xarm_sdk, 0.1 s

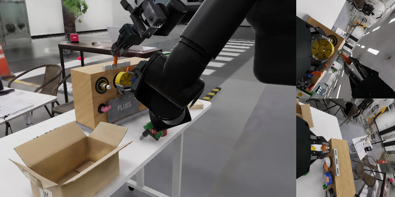R 520 84 355, 72 8 -69, -8 -98 -20, 22. L 489 85 247, 99 -8 7, -10 -83 54, 66. Camera -128 780 500, 55 -76 -33, -81 -58 0
right.set_servo_cartesian([519.9, 83.7, 354.9, -163.8, -44.3, -16.2])
right.set_gripper_position(174)
left.set_servo_cartesian([489.1, 84.5, 247.2, 82.9, -57.0, 91.5])
left.set_gripper_position(527)

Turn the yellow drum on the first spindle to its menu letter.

right.set_servo_cartesian([520.1, 83.6, 355.2, -163.8, -44.3, -16.3])
right.set_gripper_position(0)
left.set_servo_cartesian([495.9, 96.8, 235.1, 79.6, -65.5, 95.4])
left.set_gripper_position(199)
